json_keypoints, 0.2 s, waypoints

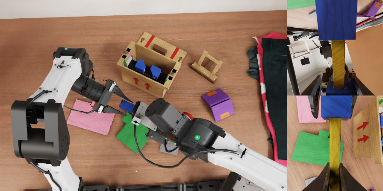R 224 2 177, 47 38 -80, 84 -46 27, 12. L 256 76 189, -37 -83 -41, 83 -49 26, 41. Camera 24 31 896, 36 -1 -93, -4 -100 0
{"right": {"points": [167.7, -43.8, 272.8, 210.2, 8.8, 172.4, 236.9, -5.8, 181.0]}, "left": {"points": [300.5, 176.2, 237.9, 281.6, 61.1, 196.6, 231.2, 91.2, 180.7]}}

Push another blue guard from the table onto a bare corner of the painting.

{"right": {"points": [166.0, -45.5, 267.5, 212.4, 3.0, 167.4, 229.3, -6.3, 172.8]}, "left": {"points": [298.8, 176.1, 239.8, 280.6, 60.8, 198.4, 229.4, 90.9, 182.7]}}
